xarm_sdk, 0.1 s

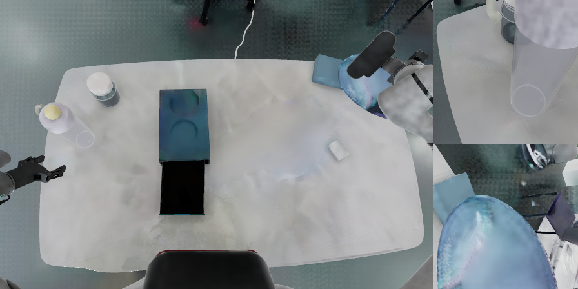R 522 -505 310, 56 -55 -62, 45 -43 78, 7. L 322 410 90, 50 -24 -83, -41 -91 2, 64. Camera 150 0 853, 29 -7 -95, -1 -100 7
right.set_servo_cartesian([521.8, -505.1, 310.1, 128.4, 0.4, 46.3])
right.set_gripper_position(88)
left.set_servo_cartesian([322.3, 409.6, 90.1, 178.8, -34.0, -23.5])
left.set_gripper_position(850)

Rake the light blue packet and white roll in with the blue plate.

right.set_servo_cartesian([556.8, -501.9, 310.9, 125.0, -0.1, 51.7])
right.set_gripper_position(0)
